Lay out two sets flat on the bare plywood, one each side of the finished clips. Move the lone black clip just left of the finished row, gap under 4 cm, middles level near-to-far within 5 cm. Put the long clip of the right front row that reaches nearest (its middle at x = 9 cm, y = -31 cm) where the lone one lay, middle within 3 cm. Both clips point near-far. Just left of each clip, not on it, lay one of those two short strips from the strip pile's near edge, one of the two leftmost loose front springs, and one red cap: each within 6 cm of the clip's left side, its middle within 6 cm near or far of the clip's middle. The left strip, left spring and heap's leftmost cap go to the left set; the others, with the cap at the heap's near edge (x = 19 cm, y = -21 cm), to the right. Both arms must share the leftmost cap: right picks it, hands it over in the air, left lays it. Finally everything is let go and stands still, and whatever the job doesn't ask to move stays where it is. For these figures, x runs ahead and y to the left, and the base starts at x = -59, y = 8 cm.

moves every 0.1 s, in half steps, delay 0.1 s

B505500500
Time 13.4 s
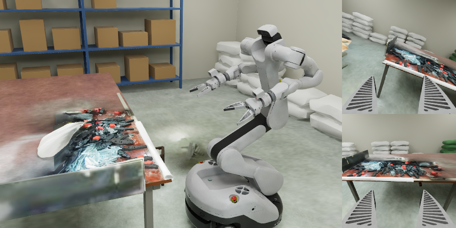C520 R537656772414536465464503593119e697614810 L580653651412534467457471585119e728616723 E500533

B510500500
B515500500
B519500500
B521500500
B522500500
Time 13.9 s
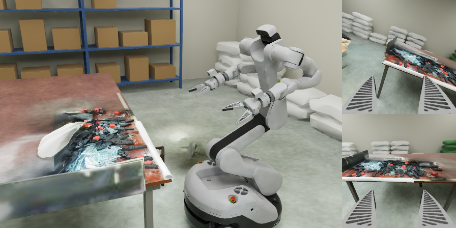C520 R534656771414536465464503593119e694614809 L577653650412533467457471585119e725616722 E500533

B522500500
B522500500
B522500500
B522499500
B522499500
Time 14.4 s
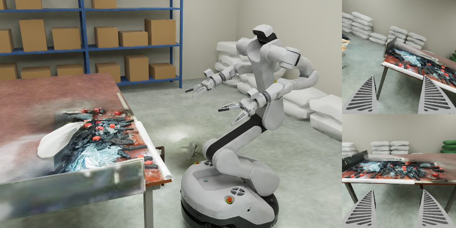C520 R528656769414536465464503593119e688614807 L571653648412533467457471585119e719616720 E500533

B523499500
B523499500
B523499500
B522499500
B522499501
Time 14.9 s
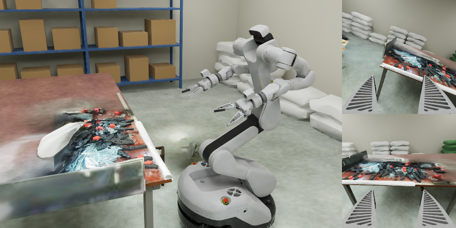C520 R522656767414536465464503593119e682615805 L565653646412534467457471585119e713616718 E500533

B522499500
B522499500
B522499500
B522499500
B522499500
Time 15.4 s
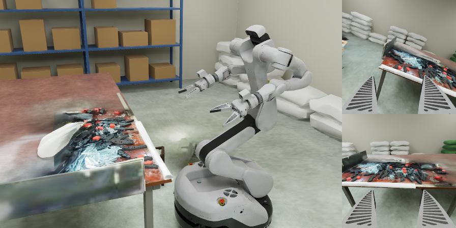C520 R516656765414536465464503593119e676615802 L559653644412534467457471585119e707616716 E500533

B522499500
B522499501
B522499500
B523499500
B523499500
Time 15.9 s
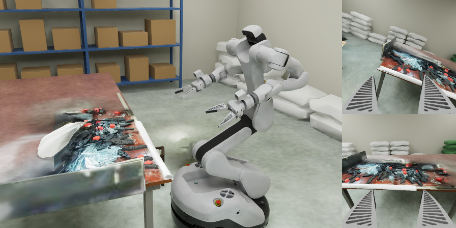C520 R510656763414536465464503593119e670615800 L553653642412534467457471585119e701616713 E500533

B523499500
B522499500
B522498501
B522498501
B522498500
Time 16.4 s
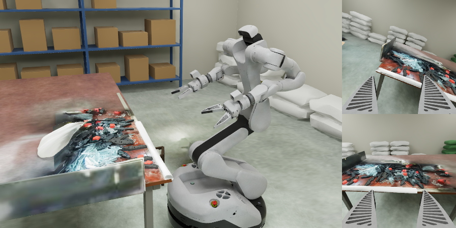C520 R504656761414536465464503593119e664615798 L547653640412534467457471585119e695616711 E500533

B522498500
B522498500
B522498500
B522498501
B522498501
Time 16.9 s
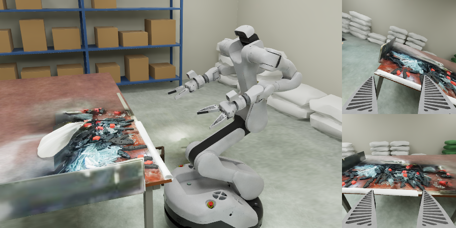C520 R498656758414536465464503593119e658615796 L541653637412534467457471585119e689616709 E500533

B523498500
B523498500
B523498500
B522498500
B522498501
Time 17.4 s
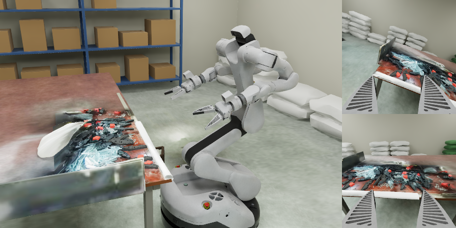C520 R492656756414536465464503593119e652615794 L535653635412534467457471585119e683616707 E500533

B522498501
B522498501
B522498500
B522498500
B522498500
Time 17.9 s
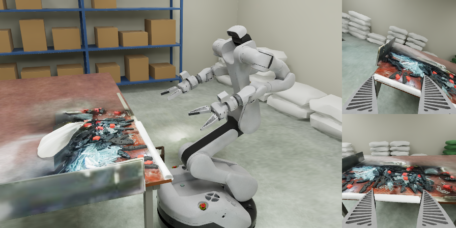C520 R486656754414536465463503593119e646615792 L529653633412534467457471585119e677616705 E500533

B522498500
B522498501
B522498501
B523498500
B523497500
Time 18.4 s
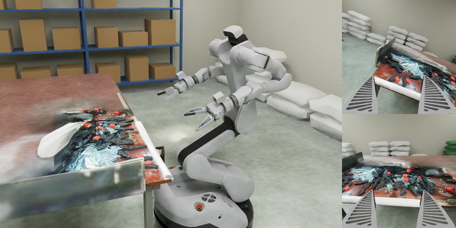C520 R480656752414536465463503593119e639615790 L523653631412534467457471585119e670616703 E500533

B523497501
B523497501
B522498500
B522498500
B522498501
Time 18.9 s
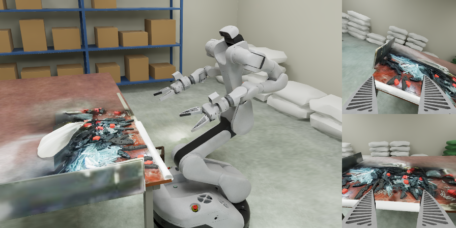C520 R474656750414536465463503593119e634615788 L517653629412534467457471585119e665616701 E500533

B522498501
B522498501
B522498500
B522498500
B522498500
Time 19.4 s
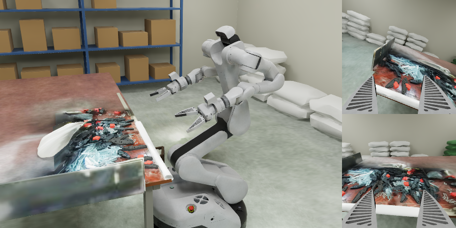C520 R468656748414536465463503593119e628615786 L511653627412534467457471585119e659616699 E500533

B522498501
B522498501
B522498500
B523498500
B523498501
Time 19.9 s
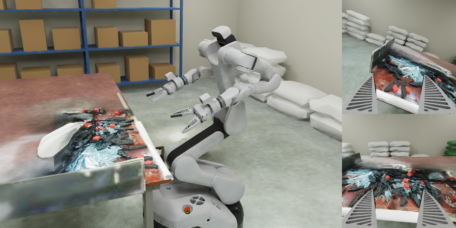C520 R462656746414536465463503593119e622615784 L505653625412534467457471585119e653616697 E500533

B523498501
B522497500
B522497500
B522497500
B522498501
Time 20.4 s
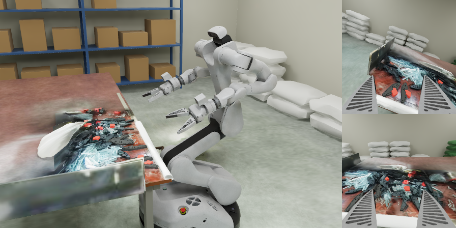C520 R456656743414536465463503593119e616615782 L499653623412534467457471585119e647616695 E500533

B522498501
B522498500
B522498500
B522498500
B522498501
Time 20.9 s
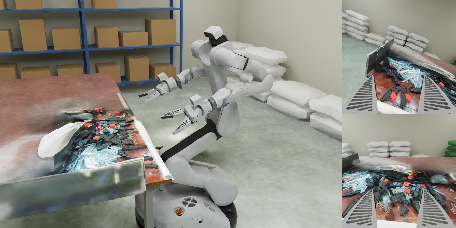C520 R450656741414536465463503593119e610615780 L493653621412534467457471585119e641616693 E500533

B522498501
B522498500
B523498500
B523498501
B523498500
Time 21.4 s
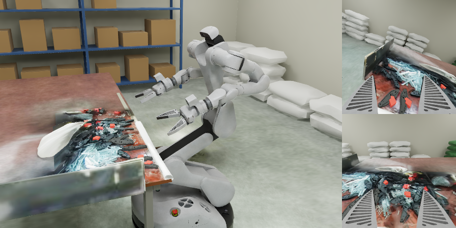C520 R444656739414536465463503593119e603615778 L487653618412534467457471585119e635616691 E500533

B522498500
B522498501
B522498501
B522498500
B522498500
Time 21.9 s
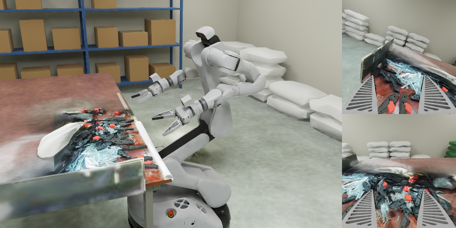C520 R438656737414536464463503593119e597615776 L481653616412534467457471585119e629616689 E500533

B522498501
B522498500
B517498500
B512498500
B508498500
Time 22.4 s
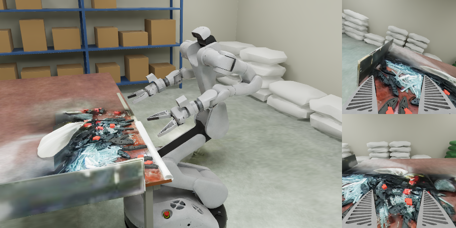C520 R432656735414536464463503593119e592615774 L475653614412534467457471585119e623616687 E500533

B505498500
hold
hold
hold
hold
R493502502503496497460 L494502504498506495460
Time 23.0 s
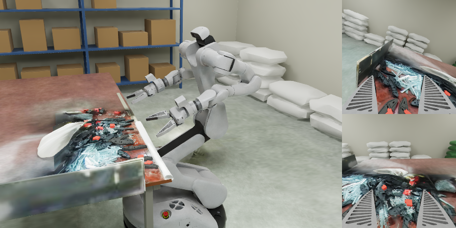C520 R431656735414536464463503593119e589616774 L475653614412534467457471585119e622617685 E500533

R487504502509492493460 L490506509497510490460
R473502499516482486460 L474506518493522485460e498558410
R462504499520474480467 L465512526491530478482e476592372
R449500499525470477477e227690567 L453510536488538474491
R441498500526464482500e203612644 L449508535487540472500
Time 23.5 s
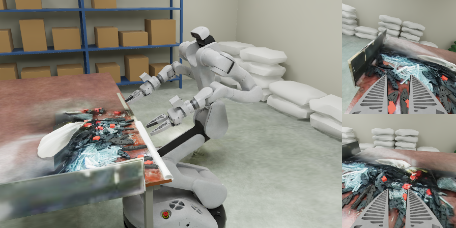C520 R427661736424551460452498588042e571635780 L471658617414547479467481592056e619628668 E500533

R451488501523474485500e248528668 L461494520490526486500
R445494518531474479500e223436706 L461494514488526485500e456502322
R440502525540466472500e207360715 L461514524489534473500
R428500536549458465500e187306695 L458526527485544460500e399396179
R414494543554454462500e185256659 L455530524479552452500e359332154
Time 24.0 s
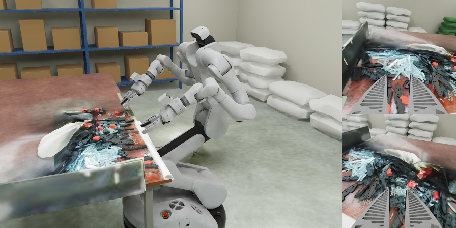C520 R420665733441565453436496577040e530641805 L462660625417556495486488598056e602640636 E500533

R406486555557454461500e211218606 L452532521474556442500e317260153
R405488557557456459500e245200553 L454540511470556436500e278192190
R413496564558462457500e260262494 L456552497467548426500e230164252
R411498587559470460500e299312461 L457560478464538423500e187232330
R419504630561486460500e336320460 L456570450460514417500e168226395
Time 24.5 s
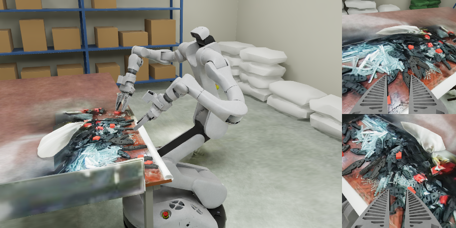C520 R415675730476588460413499549040e486611820 L451667651439575525529491595056e570617592 E500533

R430514675565500455500e347290453 L450574450459498413500e146208455
R459524713565520455500e389294473 L456580457461474409500e145182506
R487534746564538457500e429302491 L463590455457452406500e141150564
R514542773564552459500e468322512 L473602446452432404500e156156610
R544550790559566462500e504348529 L478616426444416403500e176166655
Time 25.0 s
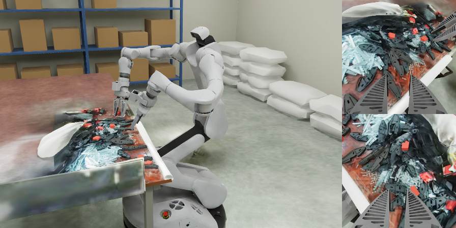C520 R414683731489595470410503543040e471603814 L446673673461585536536478591056e534600585 E500533

R560550787555572465500e533372539 L478622390433408408500e214188679
R575550770548574468500e551388542 L468626352424402417500e257218695
R574540731539568476500e558402540 L453610317419408437500e314256686
R569530691530560481500e559418536 L437582309422420457500e367300667
R556518644519548488500e555436530 L427538331438442482500e423356623
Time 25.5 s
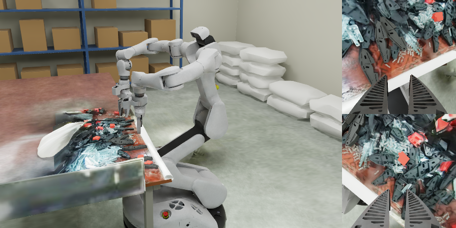C520 R419692757498600492420503560040e470591816 L452689684499598521502479598056e498575601 E500533

R539506603513538492500e546450525 L427494397465470502500e470418566
R524496570508528496500e536464519 L462482476491494507500
R502488537503518503500e524476511 L494496500
R475478504499508508500
R474482490498502506500
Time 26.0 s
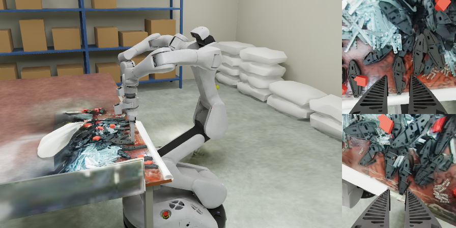C520 R428695773503600500432502574040e476584820 L443691667500600500483500598056e489559614 E500533

R491494497
hold
hold
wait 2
R501504498 L500504500500498500500
R499508502 L500510500
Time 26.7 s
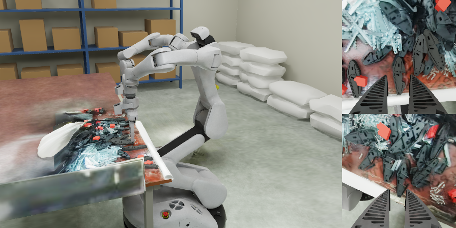C520 R425693773501600499433501574040e476583819 L443691667500600500482500598056e489559615 E500533

R499518508 L499522502498496499500e488496521
R499528515 L497532501499496497500e486500527
R501536515 L492530504500496500500
R500538517e500486500 L497534503500494500500
R501536515e498482499 L499536502
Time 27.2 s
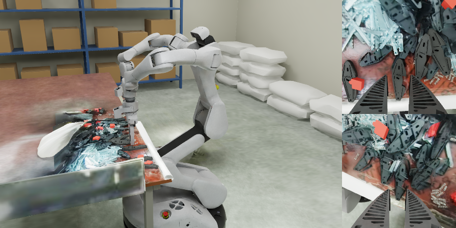C520 R426699774502600499433502574040e476583819 L442698667500600500479500598056e487560618 E500533

R475516506 L499532502
R487520506 L500528500
R502528507 L500524500
R504526506e492484497 L500518500
R504524508e492482497 L500516500
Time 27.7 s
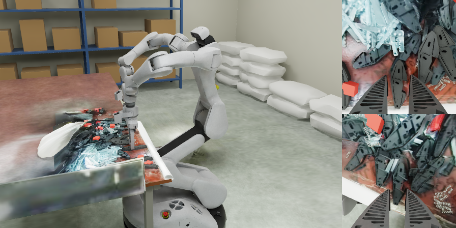C520 R425705775501600499433502574040e474581819 L442704667500600500478500598056e485565619 E500533

R489508500 L500512500
R496508501 L500508500
R503510503 L500504500
R505510504
R505508504
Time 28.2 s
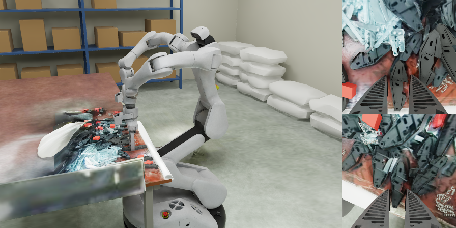C520 R423708775501600499433501574040e473579818 L442706667500600500478500597056e485566620 E500533

R505504504
R505504504
R505504504
R503504503
R503502503
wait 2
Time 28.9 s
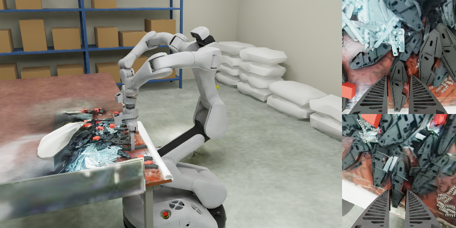C520 R424708776501600499433501574040e473579818 L442707667500600500478500597056e485566620 E500533

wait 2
R500500500497500501495 L500500500500500500495
R500500500497500501495 L500500500500500500495
R499498496500500500490 L500500500500500500490
R499498497500500500490 L500500500500500500490
R500500500500500500490 L500500500500500500490
R500500500500500500495 L500500500500500500490
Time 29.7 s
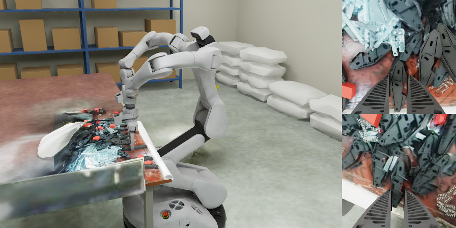C520 R424708776501600499433502574032e473580818 L442707667500600500478500597044e485566620 E500533

R498500499500500500495 L500500500500500500495
R498500499500500500495 L500500500500500500495
R500500500500500500505 L500500500500500500495
L500500500500500500505
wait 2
R500486500 L500486500
R500470500 L500472500
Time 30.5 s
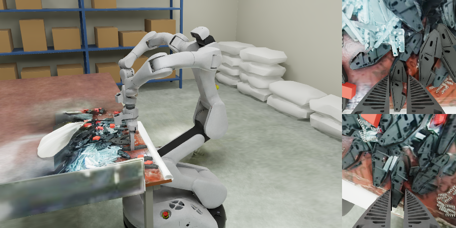C520 R424708776501600499433502574032e473579818 L442706667500600499478500597044e485565619 E500533

R500442489 L504442495
R500420481499502502500 L505420491
R510438436499506502500 L518436445502498501500
R519462394499510502500e453448472 L531460403502496501500
R527488382502508501500 L536482381
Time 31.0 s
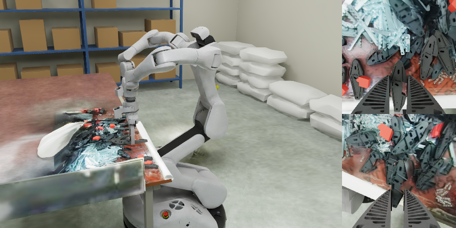C520 R427695766501600498436503577032e472576817 L444694659500600500477500597044e491558613 E500533

R531502384502506501500 L534490381500496500500
R534506383502508501500 L537494379501494498500e563480442
R538508384503508499500 L536494381e566482447
R540508383503508499500 L533492380501496503500
R542510383504508499500 L535494379
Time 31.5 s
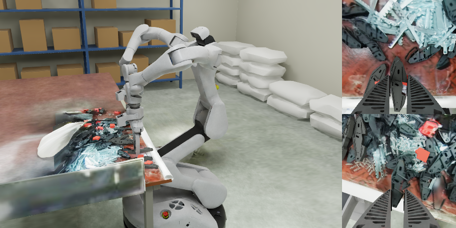C520 R434694731500600497444503583032e454567799 L454694624500600499473501596044e508554596 E500533

R542510383504508499500 L537494379502494501500
R542512383503508499500 L535496379502494501500
R540510385503508499500 L530506392500494500500
R538510384503508499500 L529514406
R536510383503510499500 L521530442
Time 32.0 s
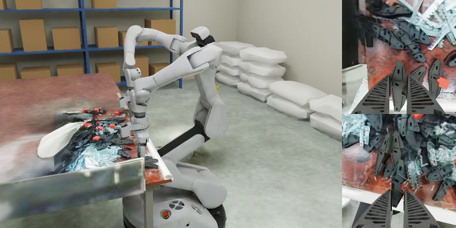C520 R443694702500600497451503587032e442567776 L462695598499600499470501595044e521555587 E500533

R536510383503510499500 L517546472
R534516393502508501500 L511542493
R533524403502508501500 L502532501
R529546444503506497500 L497522503
R522560474503504497500 L497516503
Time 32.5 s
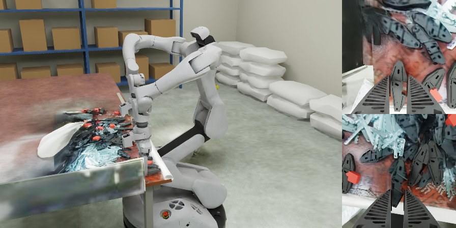C520 R449697673499600497458502591032e439578753 L465704592500600499469501595044e521560586 E500533

R511548493 L496510501
R504538499 L496508501
R501528503 L495502502
R501524503 L495500502
R499516504 L495498502
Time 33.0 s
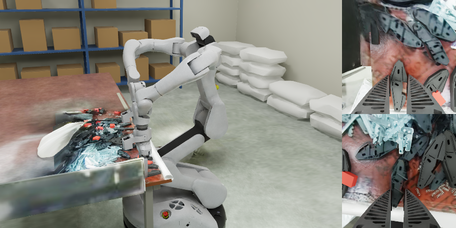C520 R452706671500600498459502591032e440585748 L465707592500600499469501595044e520561586 E500533

R499512504 L495498502
R499508504 L495498502
R499506504 L495498502
R497504503
R497502503
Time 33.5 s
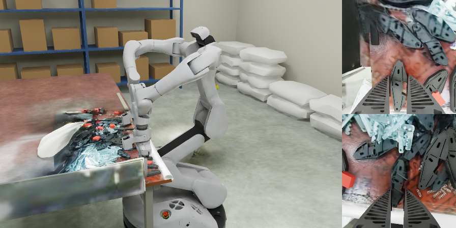C520 R451708671500600498459502591032e440587748 L464706592500600499469501595044e520561586 E500533

R499502502
R499502502
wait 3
R499502502500498500514 L500500500500498500514
R499500502500500500510 L502500501500498500508
R502500501501500498506
hold
hold
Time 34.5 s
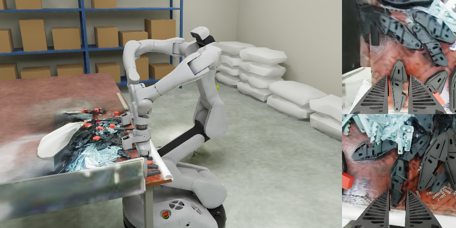C520 R451708671500600498459502591041e440586748 L464706592500600499469501595053e520561586 E500533

R504498499
R504478499 L500478500
R503460499 L500454500
R478432520499488502500 L497434531502496501500
R462414540499478502500 L490424562504492501500
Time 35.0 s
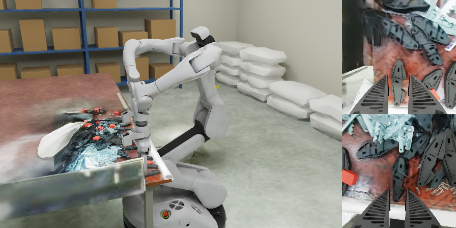C520 R452703672502600499457502590041e440584750 L464701593500600500468500595053e521559586 E500533

R435438568499464504500 L477456598505486504500
R416470591499450504500 L472490620506482506500
R417488606502446501500e503460567 L476506632507480505500
R415488605502448501500e507472564 L478510632505480504500
R414486603499448502500 L480512633505480504500
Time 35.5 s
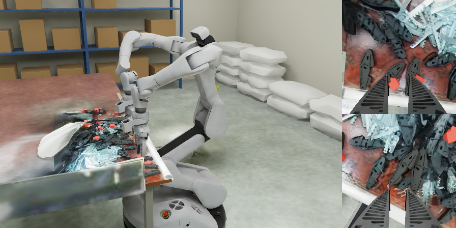C520 R437695692502600499425502567041e439574764 L458693621496600505453494588053e519555588 E500533

R419490607500448500500 L481514636505480504500
R424492611500450500500 L481514634506482502500
R429498615503450499500 L483514634506482502500
R429500619503446499500 L483516634505480504500e442558532
R419496630503440499500e533462580 L487518636506480502500e444582531
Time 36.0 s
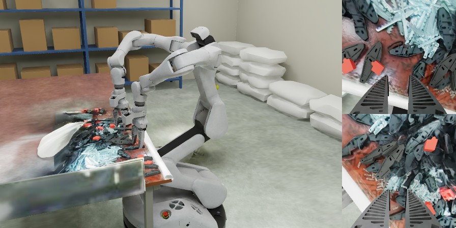C520 R418693714501600498404501528041e442575780 L450695654490599509438487577053e505560596 E500533

R414490633503436499500e538452582 L499524625507482498500
R410478625500434500500e542452579 L500524617506484500500
R430478605503444499500e534466563 L501518585504490499500
R452478579503458499500e527478544 L504512559503494499500
R474484531499484502500 L499506525
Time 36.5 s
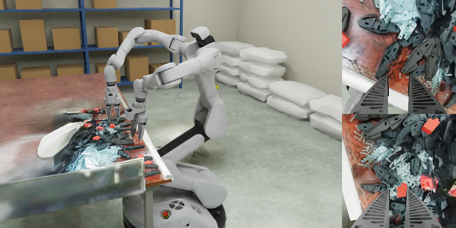C520 R404694737502600500401502488041e448570793 L447697681486598512428482567053e494575604 E500533

R486490503 L501504509e499516502
R491494501 Le503510497
R491496501
R493496502 L494500498
R493496502 L494500498
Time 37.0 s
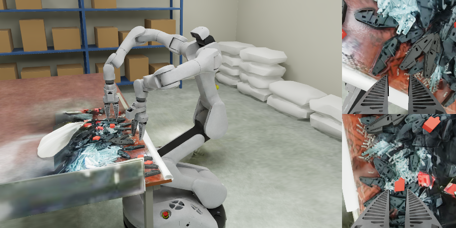C520 R402692739502600500401502484041e449569795 L448698683487598512427483566053e493577606 E500533

R496498501 L496500499
hold
hold
hold
R499504497 L498502499500502500462
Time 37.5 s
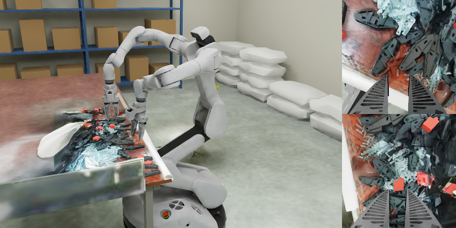C520 R401692739502600500401502484041e449569795 L448698683487598512427482566053e492577606 E500533

R499508496 L500504500498504499462
R503518491 L501510503497508497483
R505524485 L503514503497512497500
R509528488 L503516503495514496500
R509530493 L503518503496514494500
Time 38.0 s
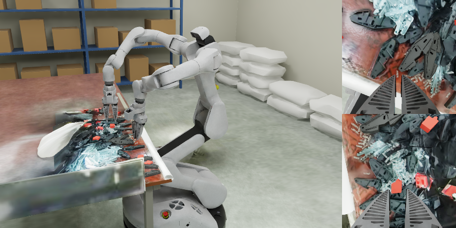C520 R400696737500600500401500484041e448571793 L447701683489599510431485571013e491578608 E500533

R510528495 L501518503496514494500
R510524495 L504520501497512497500
R510520495 L506520502499508497500
R508516495 L505520504
R508512496 L503516503
